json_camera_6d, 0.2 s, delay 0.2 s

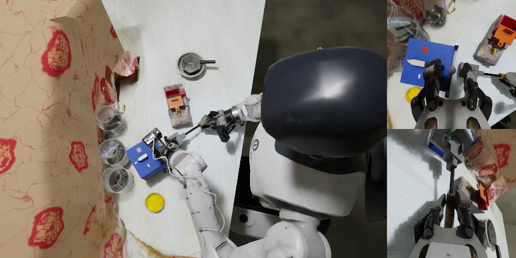R 41 -18 1192, -91 31 26, -40 -78 -48, 22. L -134 63 1077, -50 -29 82, 71 -68 19, 49. Camera 1206, 0 -27 -96
{"right": {"position": [0.041, -0.018, 1.192], "rotation": [-0.059, 0.544, -0.837, -0.400, -0.781, -0.479], "gripper": 0.022}, "left": {"position": [-0.134, 0.063, 1.077], "rotation": [-0.496, -0.679, -0.542, 0.711, -0.675, 0.195], "gripper": 0.049}}

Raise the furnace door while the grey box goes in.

{"right": {"position": [0.041, -0.018, 1.191], "rotation": [-0.059, 0.544, -0.837, -0.400, -0.781, -0.479], "gripper": 0.000}, "left": {"position": [-0.136, 0.061, 1.080], "rotation": [-0.501, -0.673, -0.544, 0.706, -0.681, 0.193], "gripper": 0.000}}
